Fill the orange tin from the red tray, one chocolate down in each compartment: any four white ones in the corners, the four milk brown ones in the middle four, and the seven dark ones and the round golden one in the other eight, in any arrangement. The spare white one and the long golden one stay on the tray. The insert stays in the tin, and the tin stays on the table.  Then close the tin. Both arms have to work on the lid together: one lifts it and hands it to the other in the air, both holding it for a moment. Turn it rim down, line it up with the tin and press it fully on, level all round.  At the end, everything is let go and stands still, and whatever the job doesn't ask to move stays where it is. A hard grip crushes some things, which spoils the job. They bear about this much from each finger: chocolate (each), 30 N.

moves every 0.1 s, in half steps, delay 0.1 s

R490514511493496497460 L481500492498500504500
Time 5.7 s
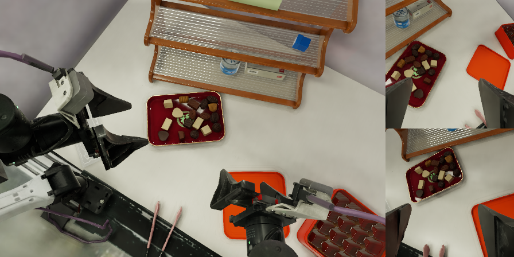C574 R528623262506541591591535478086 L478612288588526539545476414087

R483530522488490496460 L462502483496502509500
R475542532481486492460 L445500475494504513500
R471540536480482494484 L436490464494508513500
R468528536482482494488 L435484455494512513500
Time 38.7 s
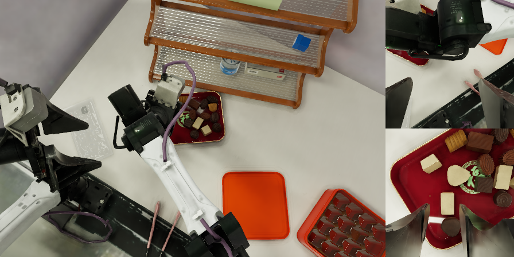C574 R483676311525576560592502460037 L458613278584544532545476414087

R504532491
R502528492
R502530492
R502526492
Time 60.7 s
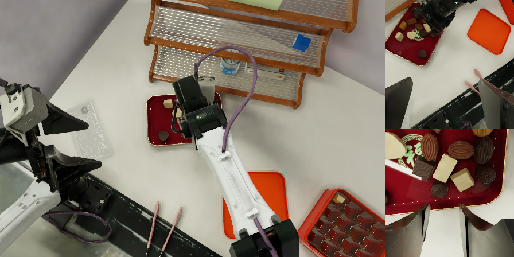C574 R506678301502593536600499497037 L458613278584544532545476414087

R482494509507496503500
R488496507
R494496506
R499498503
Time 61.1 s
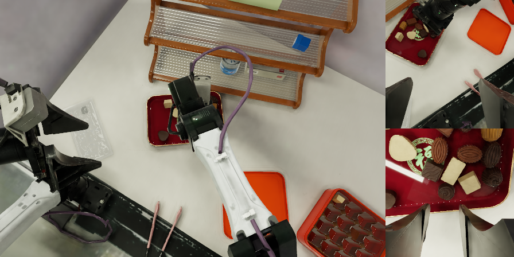C574 R504678302501592538600500498037 L458613278584544532545476414087

hold
hold
R503500498
R503500498
R503500498
R503500498
R503500498
R503500498
R503500498
R503500498
R503500498
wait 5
R505510497
R507520496499496498500
R505530497
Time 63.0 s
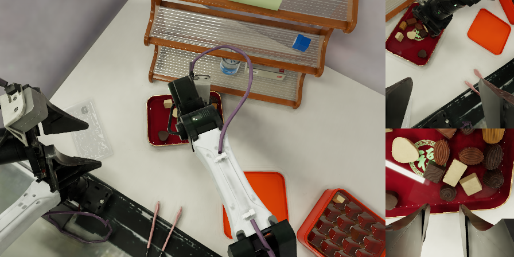C574 R503678302500592538600500498037 L458613278584544532545476414087

R502530503
R499526510
R497524511
R497524511
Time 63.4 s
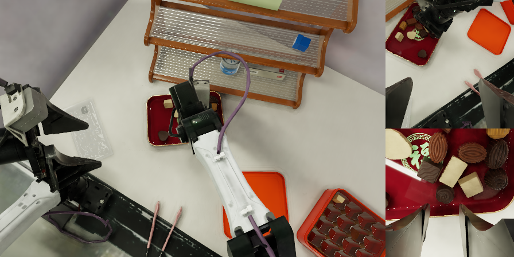C574 R504683301501593537600499500037 L458613278584544532545476414087

R499524510
R497524511
R500524507
R500524507
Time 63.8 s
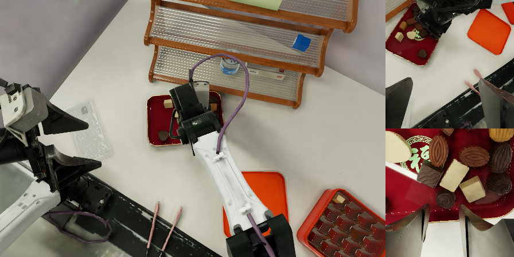C574 R504685301500592538600500500037 L458613278584544532545476414087

R499528505
R500526504
R501526502
R501524502
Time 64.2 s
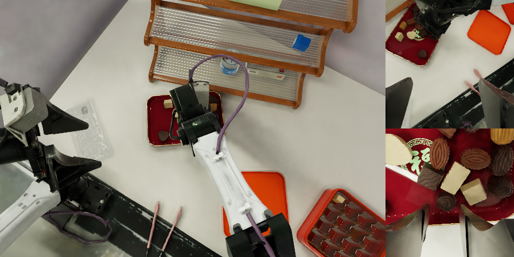C574 R503686302500592539600500501037 L458613278584544532545476414087

R501522502
R501520502
R501520502
R501520502
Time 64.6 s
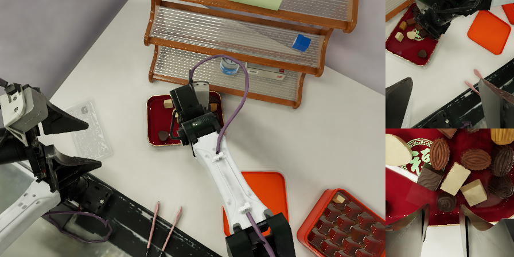C574 R503686302499592540600500501037 L458613278584544532545476414087

R502518499
R502512499
hold
R501496502
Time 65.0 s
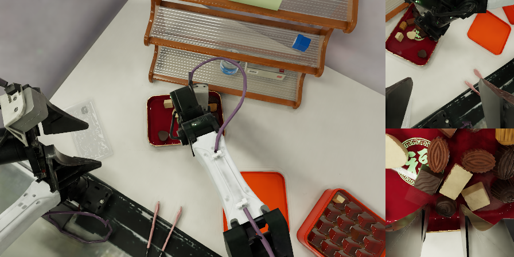C574 R503689302500592538600500501037 L458613278584544532545476414087

R501496502
R501496502
R501496502
R501496502
hold
R500496500
hold
R500496500
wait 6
R500496500500500500483
R500496500500500500483
R500496500501500502487
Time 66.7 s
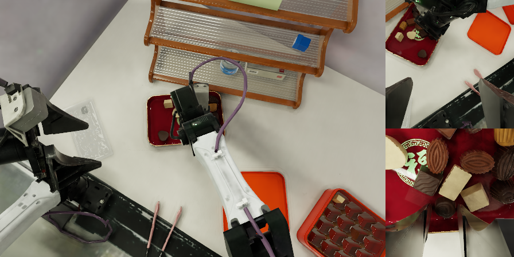C574 R504689302500592538600500500029 L458613278584544532545476414087

R500496500500500500494
R500498500500500500494
R500496500500500500494
R500498500500500500504
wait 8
R500486500
R500476500
R500464500
R499454503
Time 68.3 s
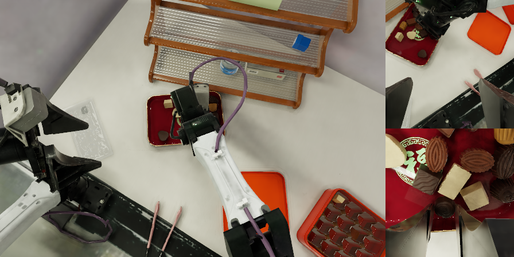C574 R504689301500593537600500501026 L458613278584544532545476414087

R497432507
R498416508
R502400503507500503500
R507392500507502503500
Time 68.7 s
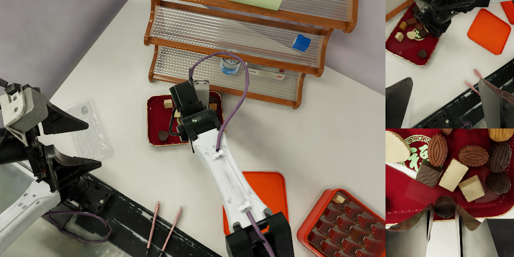C574 R504682302501593536600499501026 L458613278584544532545476414087

R523398488507502503500
R536408483507504503500
R547428474505506501500
R553446468504506500500
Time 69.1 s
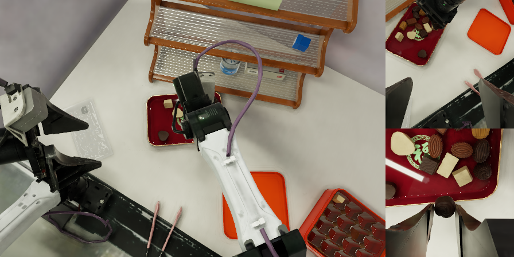C574 R507670301500592539600501499026 L458613278584544532545476414087

R556468464503506498500
R556482464503508498500
R556488469506510499500
R557486478512510500500
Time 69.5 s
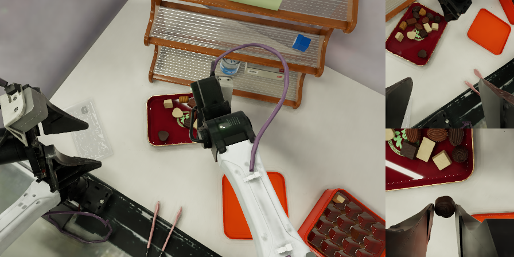C574 R516665294502592538600500495026 L458613278584544532545476414087

R558486484516512500500
R559488486518512499500
R562490486520514498500
R564492487519514496500
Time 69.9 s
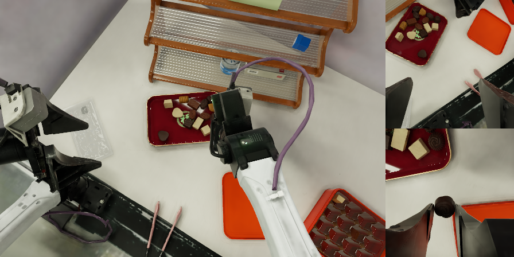C574 R525665288504592539599500489026 L458613278584544532545476414087

R571494485519516496500
R573494486520516495500
R579494483520516495500
R580494482519516493500
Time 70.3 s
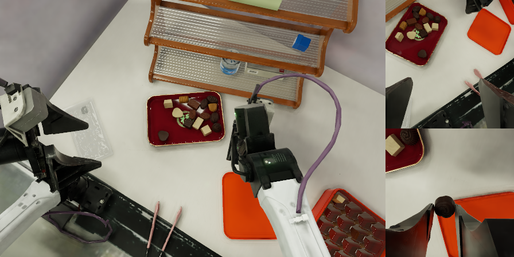C574 R536665283507590543598501482026 L458613278584544532545476414087

R582492481521518492500
R585494479521518492500
R586496476518518491500
R589496477518518491500
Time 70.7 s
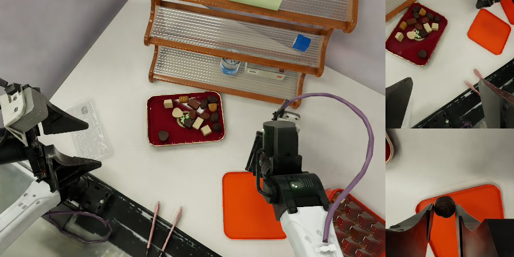C574 R548665277512587547596501473026 L458613278584544532545476414087

R587494478518516491500
R588498475517516490500
R585496474517514490500
R583496476515514491500
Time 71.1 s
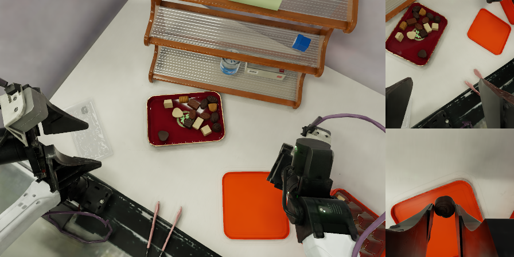C574 R562665270520584550593500463026 L458613278584544532545476414087

R583496476515514491500
R582496477516512492500
R580498473515512493500
R580496473515510493500
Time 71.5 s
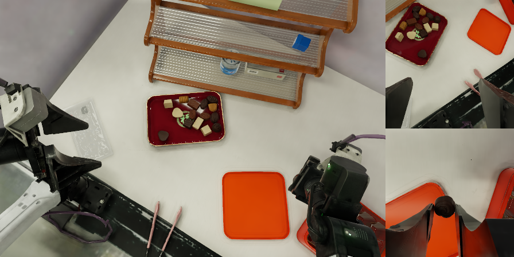C574 R575665263528581551589499454026 L458613278584544532545476414087

R579496476515510493500
R579496476514508492500
R579498476514508492500
R578498474514508492500
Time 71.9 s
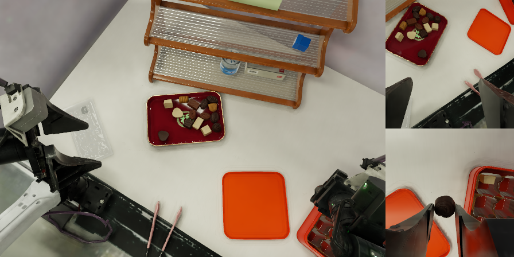C574 R589664257534578552584499446026 L458613278584544532545476414087

R579496476515508491500
R577494477515508491500
R555494490514502492500
R548494494512500493500
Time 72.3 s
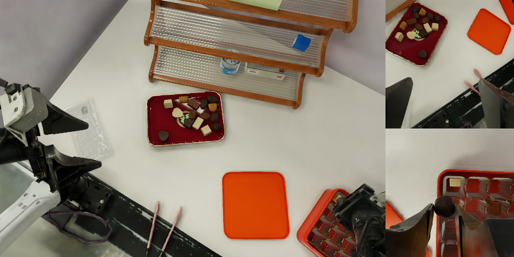C574 R601664249541576551579499439026 L458613278584544532545476414087

R543496498512500493500
R544498495510500494500
R539500495510502494500
R531506500509500495500
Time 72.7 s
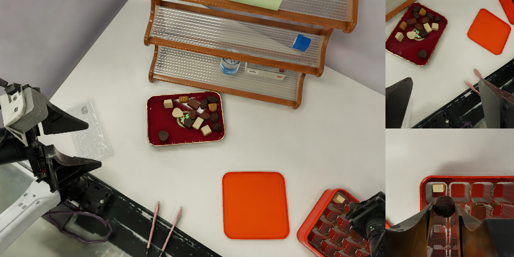C574 R608663246544573552577499436026 L458613278584544532545476414087

R522512505507498496500
R519516505505498497500
R521518504
R521522504
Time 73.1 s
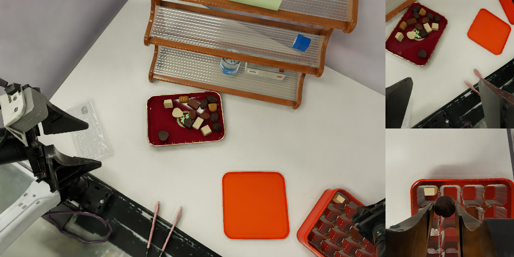C574 R611663245546571553576499435026 L458613278584544532545476414087

R519524505
R519526505
R513522506
R510518508
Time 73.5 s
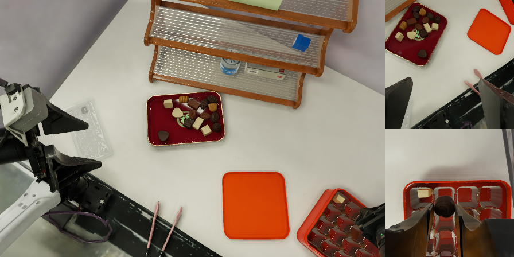C574 R614664244546571553576499435026 L458613278584544532545476414087

R506516510
R504516511
R504516511
R502514508
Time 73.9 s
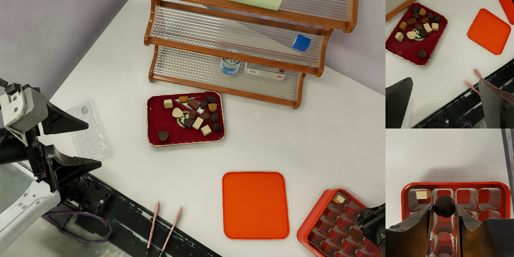C574 R614665244546571554577499436026 L458613278584544532545476414087

R501506506
R503500505
R502498503
hold
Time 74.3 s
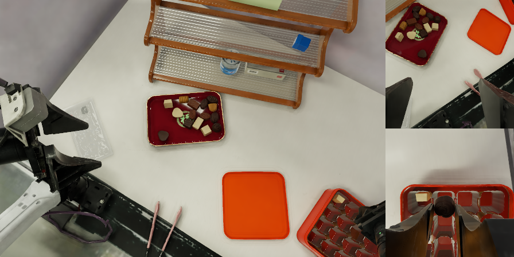C574 R615666245546570554577499436026 L458613278584544532545476414087

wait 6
R494506501
R492510502
R490512503500498500500
R494512506
